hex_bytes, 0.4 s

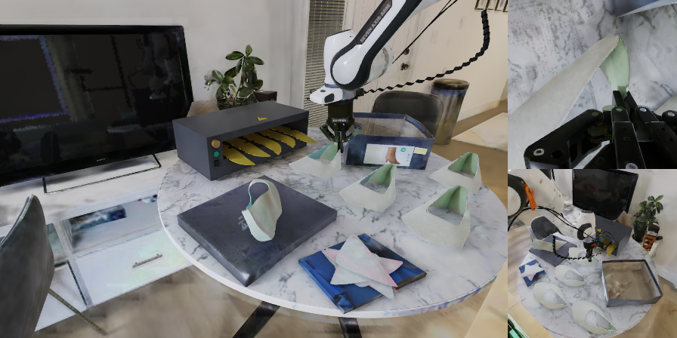R 279 348 832, 14 99 2, 90 -12 -43, 5. Camera 445, -1 45 89, 100 2 0

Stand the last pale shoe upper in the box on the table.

7F07E98AE8078107FAFF1
